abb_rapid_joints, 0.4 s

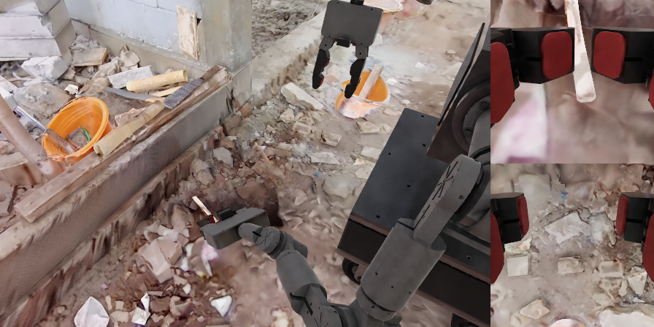R joints -13 58 45 -76 80 115 -55, 438 -273 373, -1 24 -97, 100 7 0, 106. L joints -95 -65 145 -79 19 23 -52, 613 255 47, 65 -33 -68, -48 -88 -3, 2. Camera 135 823 1058, 37 -61 -70, -84 -54 2
T_ROB_R: MoveAbsJ [-13.0,58.0,44.5,-75.8,80.4,115.1,-55.2], vmax, fine, tool0;
T_ROB_R: g_MoveTo 105.9;
T_ROB_L: MoveAbsJ [-95.2,-64.9,144.7,-79.5,19.1,22.5,-51.6], vmax, fine, tool0;
T_ROB_L: g_MoveTo 2.5;

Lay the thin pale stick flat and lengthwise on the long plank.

T_ROB_R: MoveAbsJ [-13.2,57.4,44.6,-76.0,80.6,115.1,-55.3], vmax, fine, tool0;
T_ROB_L: MoveAbsJ [-96.1,-62.5,145.5,-81.9,17.2,23.3,-51.8], vmax, fine, tool0;
T_ROB_L: g_MoveTo 0.0;
